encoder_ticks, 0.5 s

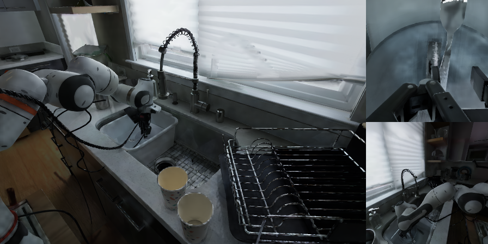R joints 13 56 5 -72 1 122 31, 676 218 -138, -16 5 -99, 29 96 1, 40. Camera 126 -572 537, 64 55 -53, 64 -77 -3
2191,2686,2106,1225,2060,3436,2403,40

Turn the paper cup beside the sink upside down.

2192,2685,2104,1230,2053,3434,2407,40
